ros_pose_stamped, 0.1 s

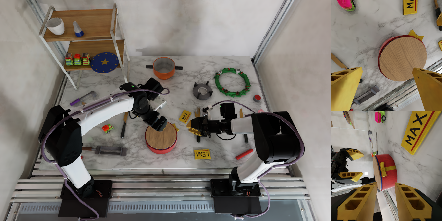R 254 -132 63, 13 91 -38, -3 -38 -92, 31. L 265 40 114, 8 -21 -97, -61 -78 12, 93. Camera -109 -6 850, 50 -1 -86, -1 -100 1
right_pose: {position: {x: 0.2541, y: -0.1324, z: 0.0634}, orientation: {x: -0.831, y: 0.047, z: -0.047, w: 0.553}}
right_gripper: {position: 0.0312}
left_pose: {position: {x: 0.2650, y: 0.0404, z: 0.1138}, orientation: {x: 0.941, y: -0.318, z: 0.075, w: 0.089}}
left_gripper: {position: 0.0930}

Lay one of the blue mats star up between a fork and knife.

right_pose: {position: {x: 0.2466, y: -0.1186, z: 0.0586}, orientation: {x: -0.817, y: 0.046, z: -0.031, w: 0.574}}
left_pose: {position: {x: 0.2647, y: 0.0381, z: 0.1044}, orientation: {x: 0.940, y: -0.323, z: 0.063, w: 0.091}}
